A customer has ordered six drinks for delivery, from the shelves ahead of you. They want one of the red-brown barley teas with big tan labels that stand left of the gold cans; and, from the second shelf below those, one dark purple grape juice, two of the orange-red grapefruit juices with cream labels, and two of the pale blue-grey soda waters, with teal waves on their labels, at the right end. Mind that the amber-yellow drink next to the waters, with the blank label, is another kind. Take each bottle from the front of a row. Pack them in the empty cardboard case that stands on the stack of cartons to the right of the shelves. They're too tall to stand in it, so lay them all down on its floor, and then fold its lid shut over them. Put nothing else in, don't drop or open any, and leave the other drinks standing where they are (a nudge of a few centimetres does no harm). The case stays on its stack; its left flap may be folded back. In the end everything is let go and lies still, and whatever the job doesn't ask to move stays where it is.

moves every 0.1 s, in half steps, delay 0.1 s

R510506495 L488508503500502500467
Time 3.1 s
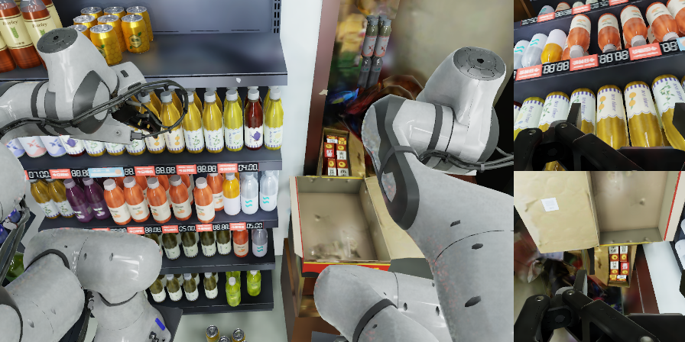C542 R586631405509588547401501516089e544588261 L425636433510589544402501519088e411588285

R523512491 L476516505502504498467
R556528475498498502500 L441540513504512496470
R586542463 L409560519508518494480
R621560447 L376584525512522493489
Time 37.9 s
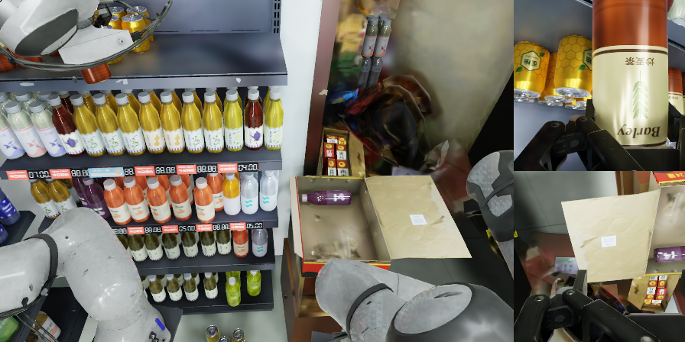C542 R635658381506588547401499514089e548582267 L402575449462559571415508447063e370589312

L715524459450498465490e589398585
L707544454450496469490
L693566449452494473490
L682582445453492475490
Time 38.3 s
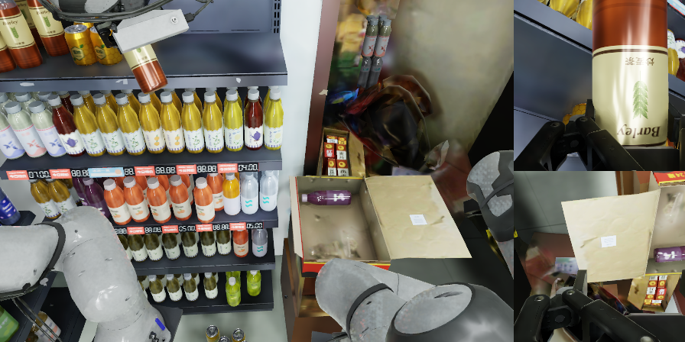C542 R635658381506588547401499514089e548582267 L434583445477581554416511447063e380576323

L668600442457490479490
L656612439459490482490e563462546
L648622441461488484490e562468540
L646630445465488482490
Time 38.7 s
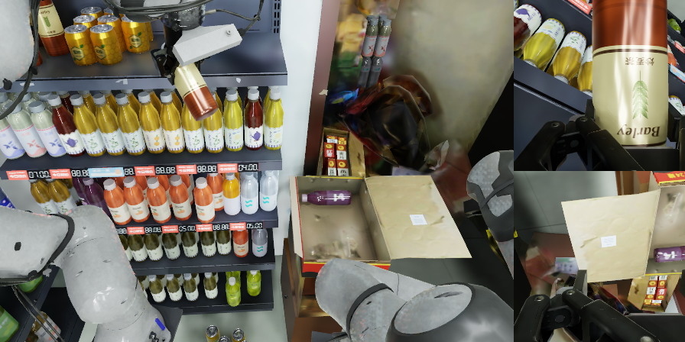C542 R635658381506588547401499514089e548582267 L460601439485593533420508441063e391568332

L648636445467488482490
L648638441467490482490
L648640441467488480490
L648638445467488478490
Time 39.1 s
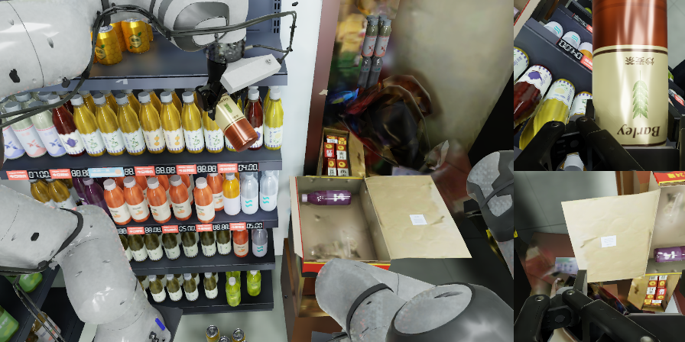C542 R635658381506588547401499514089e548582267 L482623434492598516424504435063e402564340

L647638455471484478490
L649638461473482478490
L650638475479478477490
L653638485483476477490
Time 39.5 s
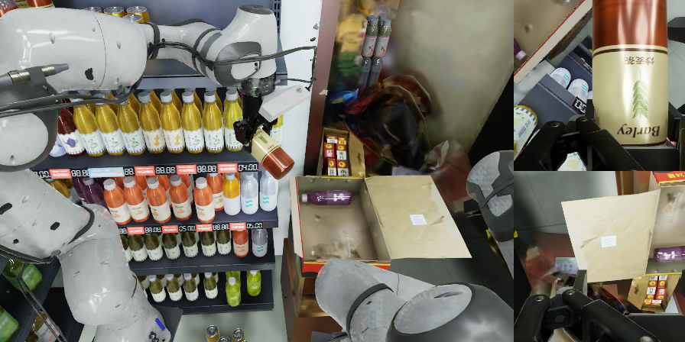C542 R635658381506588547401499514089e548582267 L504647431502600502430503429063e415562349

L652636501489472477490
L652634511493468480490
L653630529499464480490
L654624543505462480490
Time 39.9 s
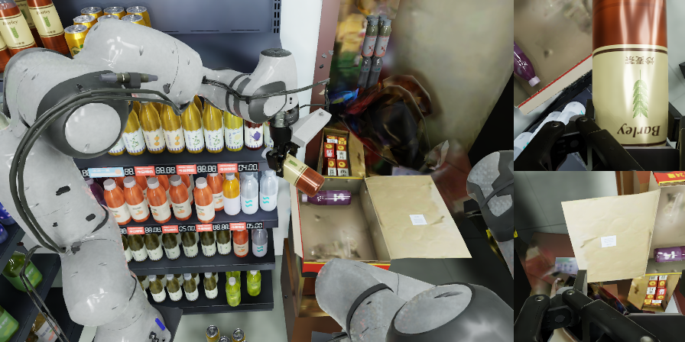C542 R635658381506588547401499514089e548582267 L525671434514599499441507419063e435564357

L657618561511458483490
L660614572517456485490
L660610580519454489490e649596555
L661608586523452489490e649614547
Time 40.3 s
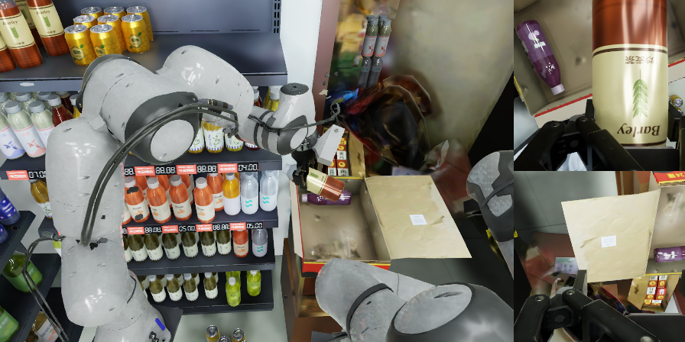C542 R635658381506588547401499514089e548582267 L543692446520597511461518410063e457573365

L649596581521454491490
L637586580520458493490
L618566567518466495490
L603546558516472497490
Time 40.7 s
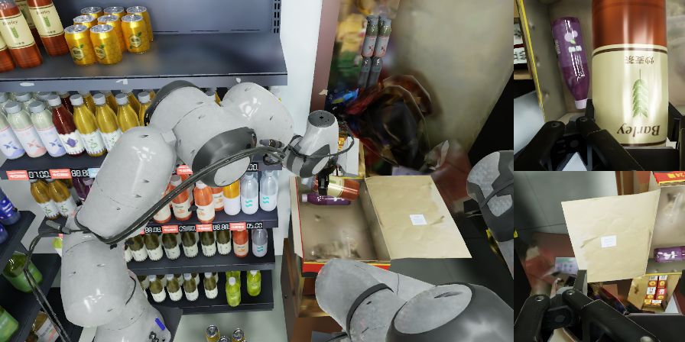C542 R635658381506588547401499514089e548582267 L561710458518595526483529406063e477590372

L582522541512480497490
L564506528510484497490
L543488515506490498490
L530478504502494498490
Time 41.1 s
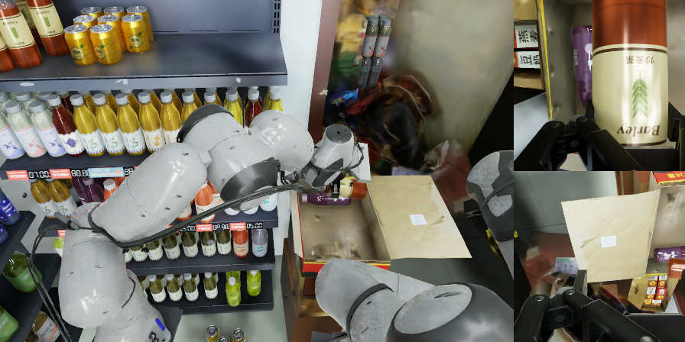C542 R635658381506588547401499514089e548582267 L571719466516592535492536407063e487603373

L520472495
L515470491
L511472489
L509474487
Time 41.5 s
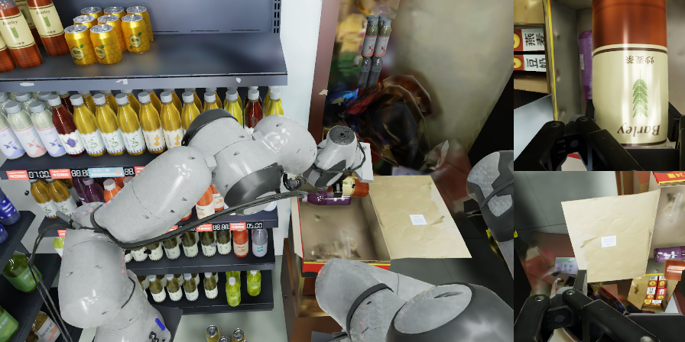C542 R635658381506588547401499514089e548582267 L572719467517592536493537407063e488605373

L507476484
L503480484
L497486488
L494490492
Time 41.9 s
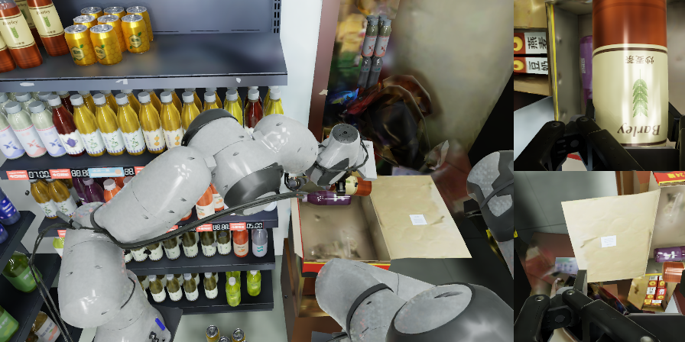C542 R635658381506588547401499514089e548582267 L574717466517592535494537407063e488605372

L492496496
L492500498
L492504498
L494504496
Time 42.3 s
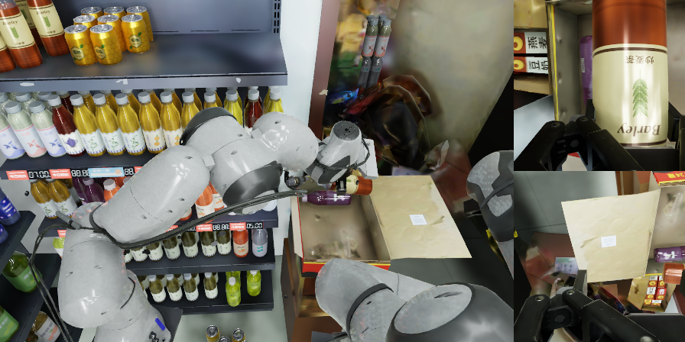C542 R635658381506588547401499514089e548582267 L574715466516592535494536407063e488604372

L496502496
L498500498
hold
hold
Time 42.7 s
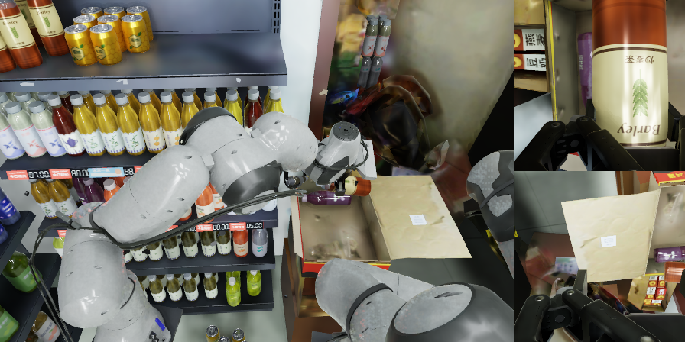C542 R635658381506588547401499514089e548582267 L573716466515593535494536407063e488604372

hold
hold
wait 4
L502514502502500500490
L500526504504500498490
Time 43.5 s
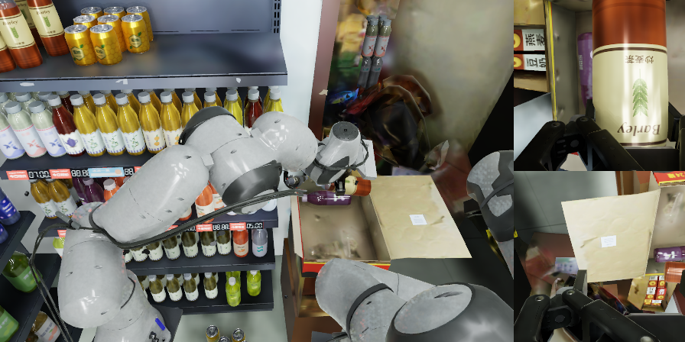C542 R635658381506588547401499514089e548582267 L573716465516593535494536407063e488604372

L497560510510500499490
L497592518516500499490
L495622524520500499490
L494638528522500499490
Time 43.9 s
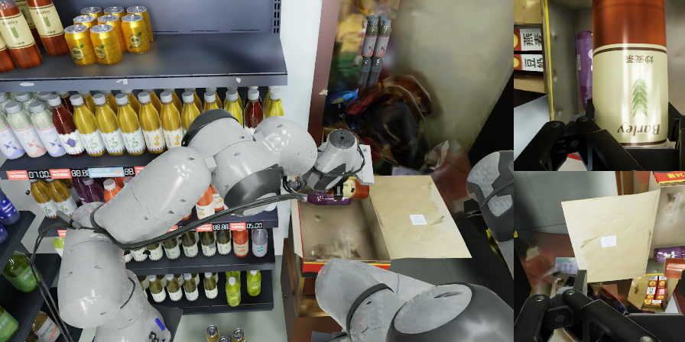C542 R635658381506588547401499514089e548582267 L572722465517591537494539408063e489606372

L496634532522500499490
L498622534522500499490
L506598536520500499490
L514580537518500499490
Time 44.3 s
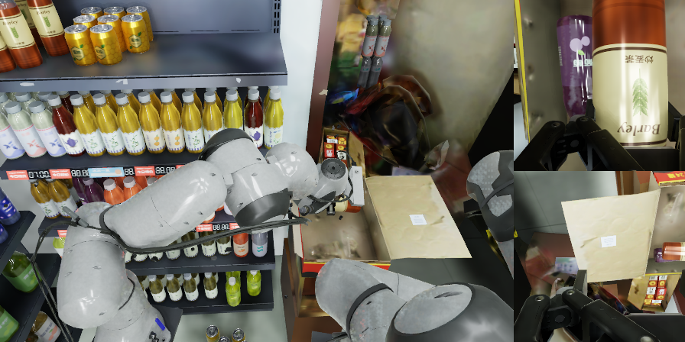C542 R635658381506588547401499514089e548582267 L569741466517588544493546411063e494618372

L518570535514498499490
L520566535510498499490
L520562537508498498490
L517562543506500498490
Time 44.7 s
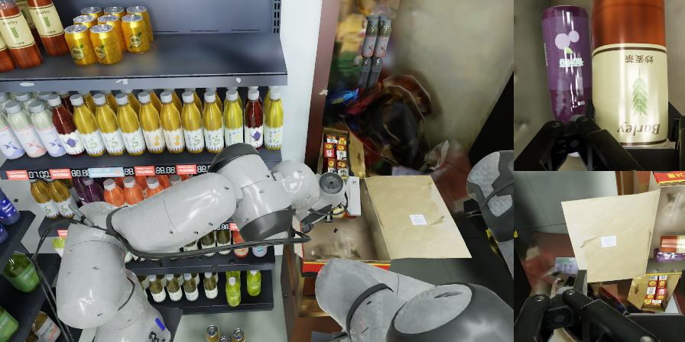C542 R635658381506588547401499514089e548582267 L569751468516586548493549413063e497628372

L515556553506500498490
L512552561
L510544565
L506540564
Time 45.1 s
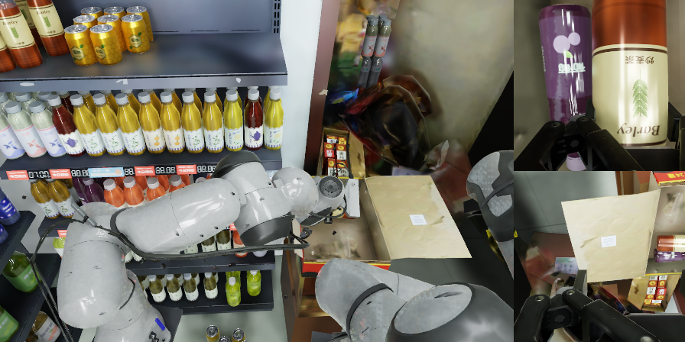C542 R635658381506588547401499514089e548582267 L570755473517585549494551414063e497635375

L505536556
L505534548
L504532532
L505530522
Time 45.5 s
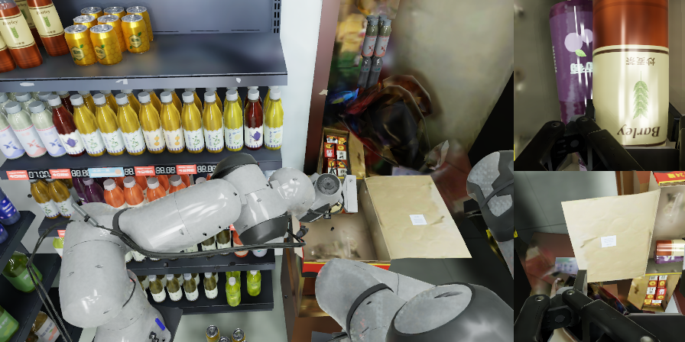C542 R635658381506588547401499514089e548582267 L570756479518584551495552415063e496639378

L503528514
L501528512
L499528510
L499528510
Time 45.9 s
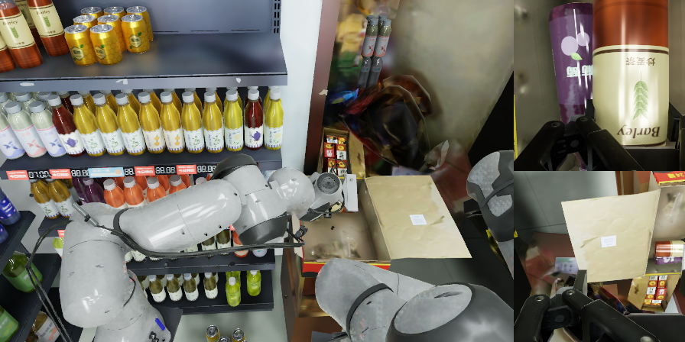C542 R635658381506588547401499514089e548582267 L571757480518584551495552415063e495641379

L500526508498502504514
L502522506498502502510
L504514500498502502510
L508504496e502510494
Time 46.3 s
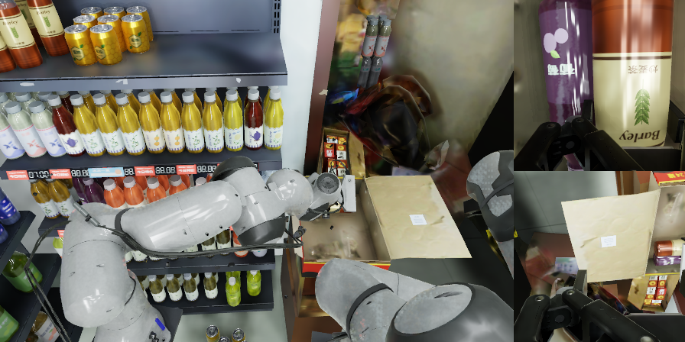C542 R635658381506588547401499514089e548582267 L570760482517585550494552415073e495644380

L506498494
L502498494
L498500494
L496500494
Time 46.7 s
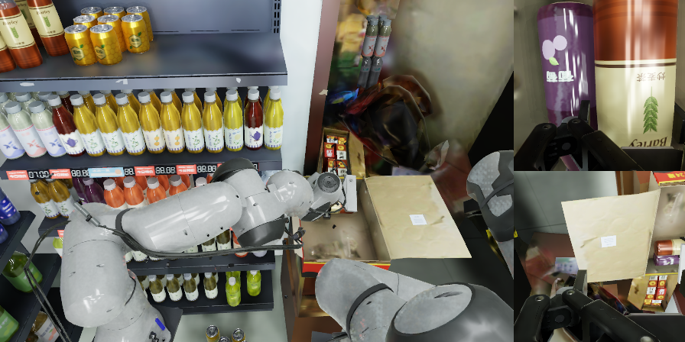C542 R635658381506588547401499514089e548582267 L571760482518585549493551414073e495645380

L496500496
L494498498
L494498500
L490486495
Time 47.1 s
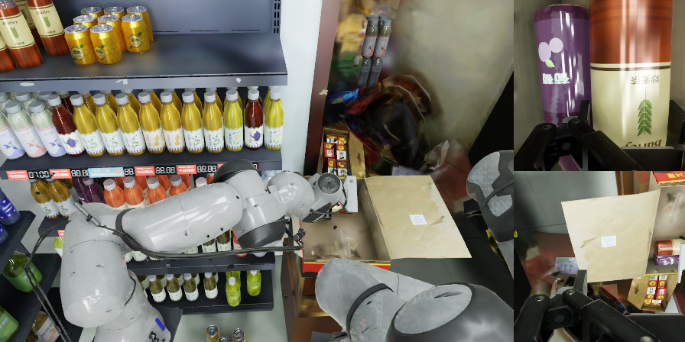C542 R635658381506588547401499514089e548582267 L572760481518585549494551414073e495645380

L487474487
L484448469
L479422451500498502500
L472404426494494508506
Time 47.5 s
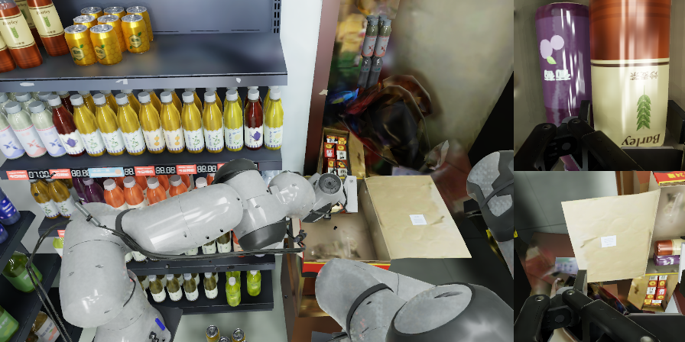C542 R635658381506588547401499514089e548582267 L571758480517585550493551415073e496642378

L464396406489488513506
L447394375480482525500
L433392350472474534500
L413394339469478542500
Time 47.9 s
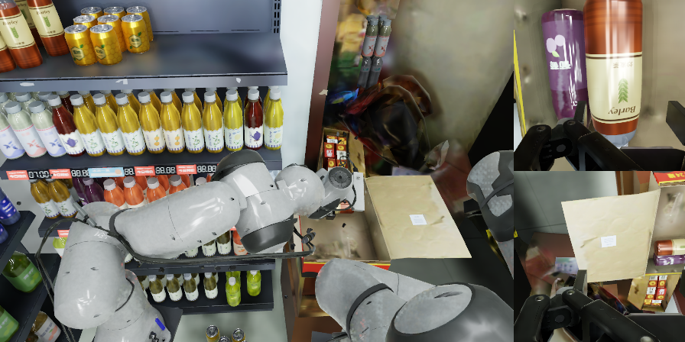C542 R635658381506588547401499514089e548582267 L569746469508588547492548412079e498628368

L400396336467484544500
L376410356471498542500
L357424377474512539500
L335448410480532533500
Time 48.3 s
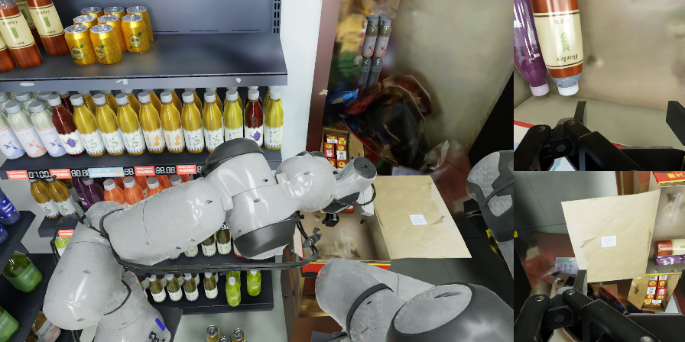C542 R635658381506588547401499514089e548582267 L558732447485593534488532406079e495611355

L322464431480548527500e421370475
L312486459485564517500
L313502477488576505500
L316516495488584497500
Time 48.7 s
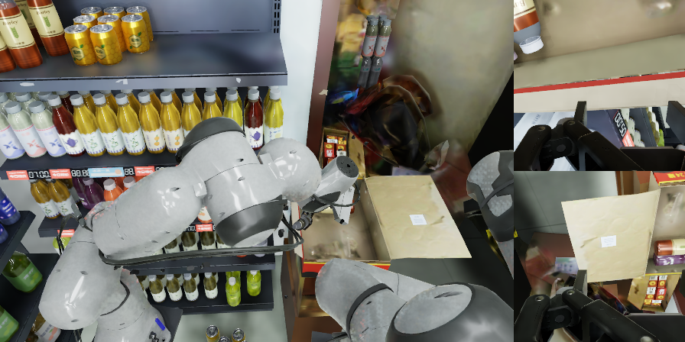C542 R635658381506588547401499514089e548582267 L535729441478593531463521410079e488597352

L321524503488586495500
L327524508490584497500
L335520508494580502500
L342510501507572512500
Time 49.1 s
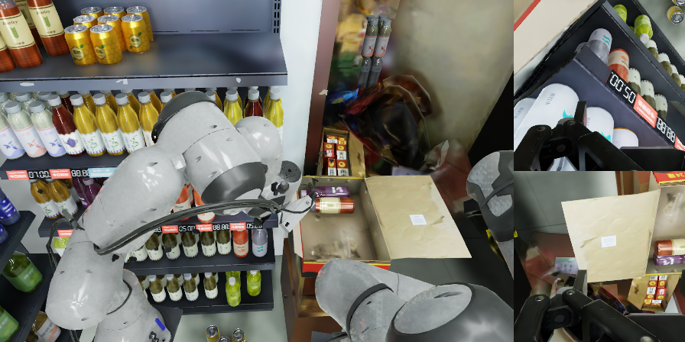C542 R635658381506588547401499514089e548582267 L505735446487593534429515431079e481589359

L348506495519562521500
L365498486536546530500
L377498481550536539500
L401494482562524544500
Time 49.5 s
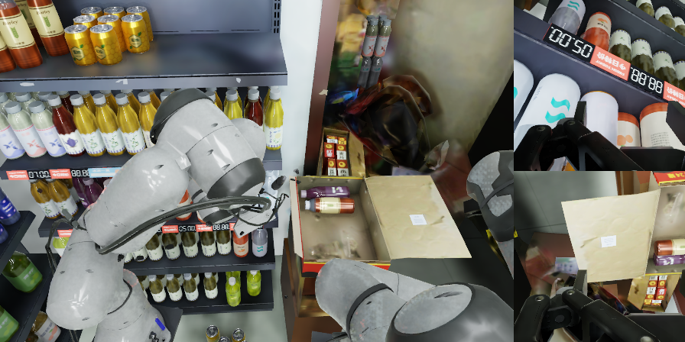C542 R635658381506588547401499514089e548582267 L479736448486588545412510453079e482592358

L414486491569514546500
L436480500570508540500
L449476507566506536500
L463480512551502525500
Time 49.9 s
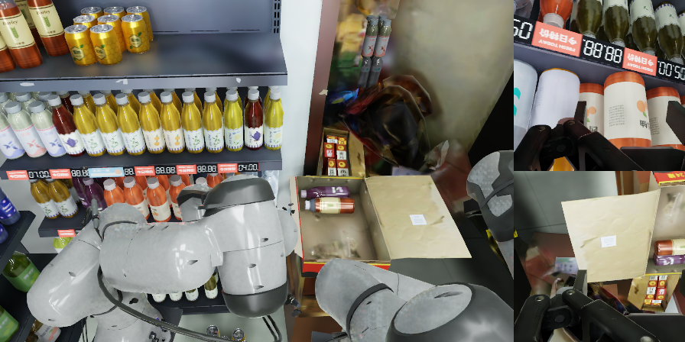C542 R635658381506588547401499514089e548582267 L465734444471568567409501459079e496616328

L473488510537500518500
L481498509522498507500
L488508505510496503500
L492514500
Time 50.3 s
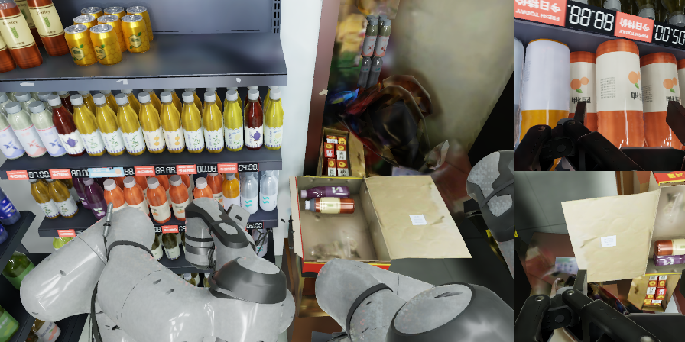C542 R635658381506588547401499514089e548582267 L462730445466550579408498461079e494636308

L494518494
L496518492
L496518492
L496518492
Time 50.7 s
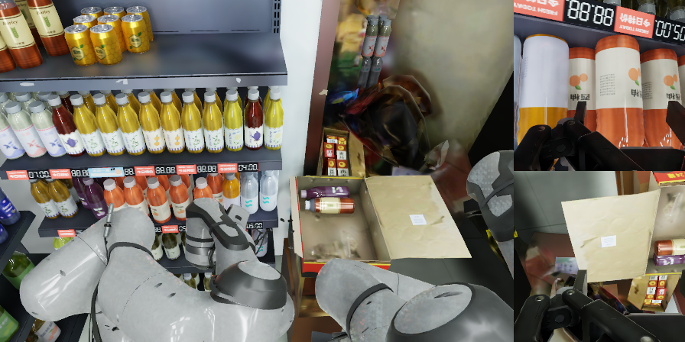C542 R635658381506588547401499514089e548582267 L461730446465549580408499461079e494637307

L496516494
L498510496
L498506498
hold
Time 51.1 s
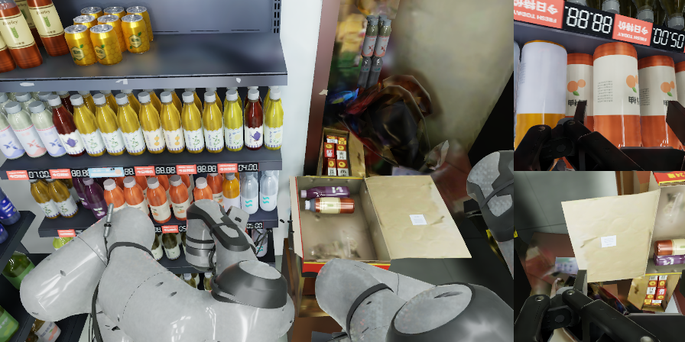C542 R635658381506588547401499514089e548582267 L461732445465550579409500459079e494638307

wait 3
L495502512
L491504523
L479508549
L474512573
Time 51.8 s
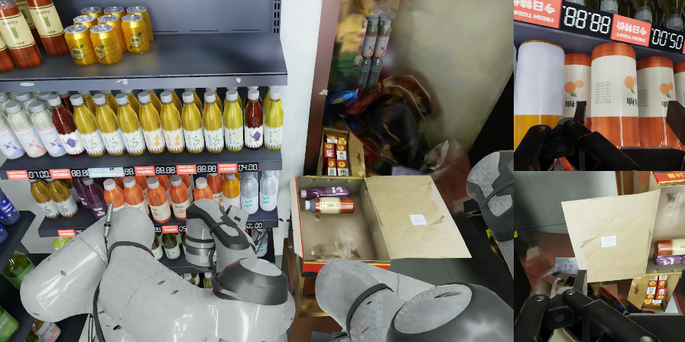C542 R635658381506588547401499514089e548582267 L460733446463550578409500458079e495638310

L471510586
L470504594500508502500
L474498595502508502500
L479494591502510502500
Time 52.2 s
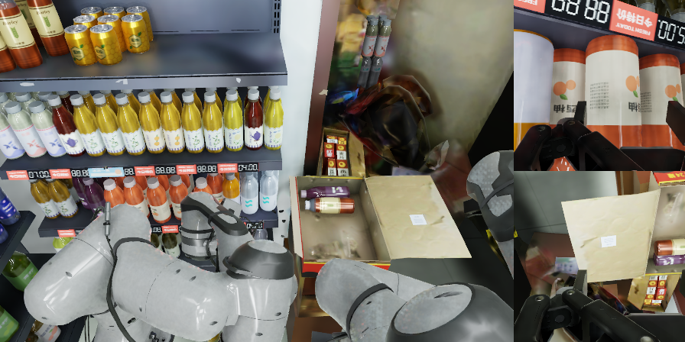C542 R635658381506588547401499514089e548582267 L454735456462551577410501456079e500642322

L488492573500510504500
L495492558500510504500
L502492536500510504500
L507490522500510504500
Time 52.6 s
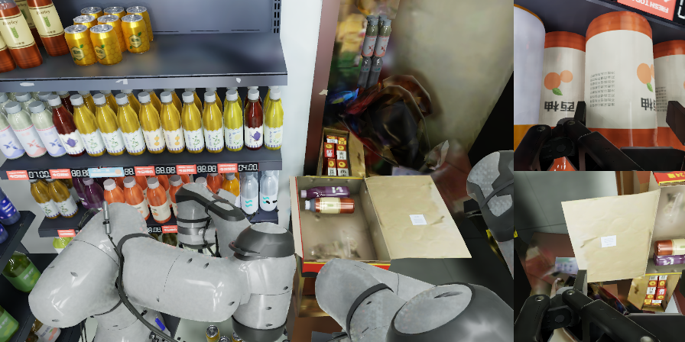C542 R635658381506588547401499514089e548582267 L450735466462551577410501456079e502646333

L511490513500510504500
L511488511500510504500
L510488509500510504500
L510488509500510504500
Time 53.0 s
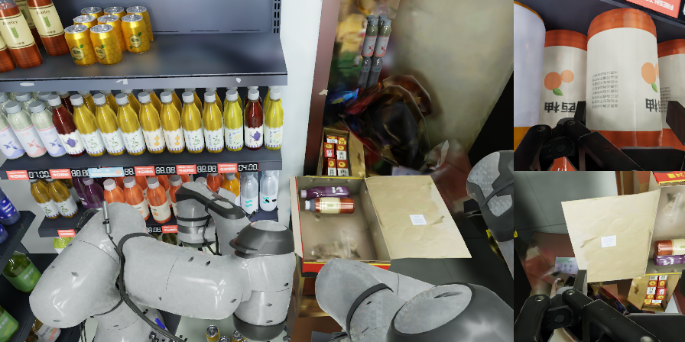C542 R635658381506588547401499514089e548582267 L450736466463551578410501456079e502646335

L508488508500508502460
L504490506502506502460
L500492504502502502460
L498496500500502500460
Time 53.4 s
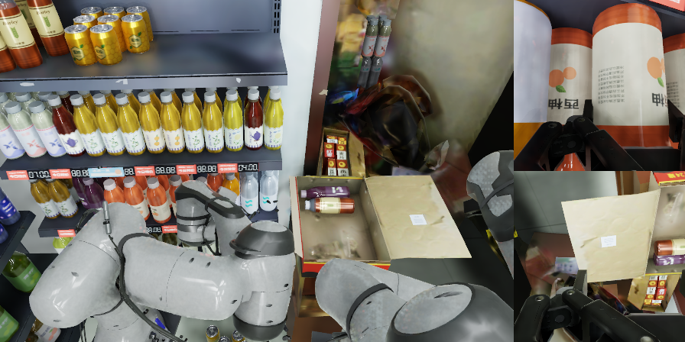C542 R635658381506588547401499514089e548582267 L451734468465550579409500460064e502647335

L498498500500500500460
L498498498500500500460
L498498498500498500460
L498498498
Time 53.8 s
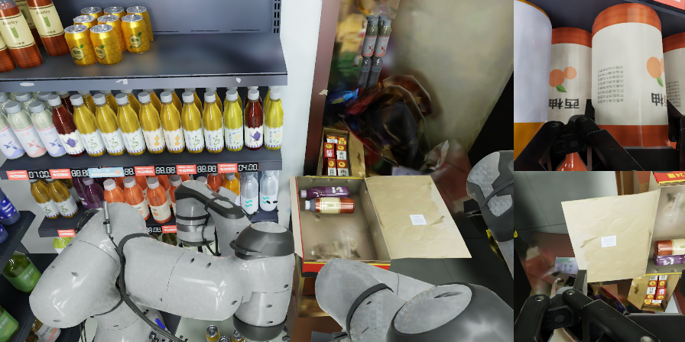C542 R635658381506588547401499514089e548582267 L451734468465550579408500460064e502647334

L498498498
L498498498
L498498498
L498486494
L501476490
L510468469
L521464445
L541464416492498492490
L554464393485494485490
L562468396470490470490
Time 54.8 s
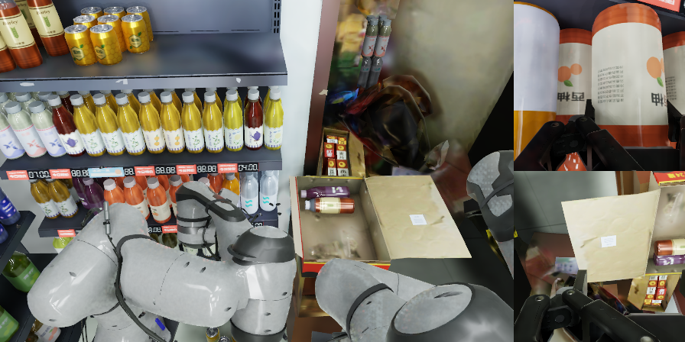C542 R635658381506588547401499514089e548582267 L455732462467551580407500462063e501642330

L564470406454486457490
L569472418441484446490
L576472430434482438490
L602468434430480432490
